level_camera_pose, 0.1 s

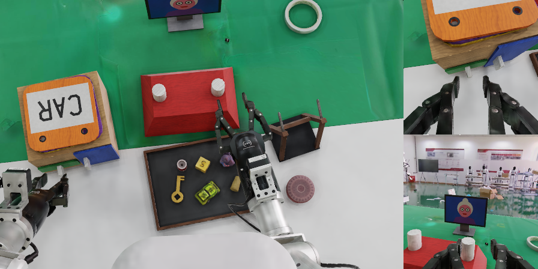R 67 1186 385, -26 22 94, 96 -3 27, 51. L -320 1203 214, 6 84 54, 100 -4 -5, 38. Camera 1314, 0 97 26, 100 0 0
R517796346474522594596497527051 L420801304506584554600496495038

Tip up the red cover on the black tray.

R513804351460538584590500543050 L420806305489585552598500521037
